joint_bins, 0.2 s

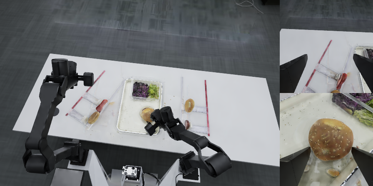R joints 31 81 21 12 -11 -13, 250 -100 39, 47 50 -73, 74 -67 2, 75. L joints 0 70 73 -45 0 0, 349 294 298, 74 1 -67, 2 -100 1, 86. Camera -91 -36 999, 46 3 -89, 9 -100 2

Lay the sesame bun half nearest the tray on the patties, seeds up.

128 129 129 128 128 128 235 128 128 128 128 128 128 255
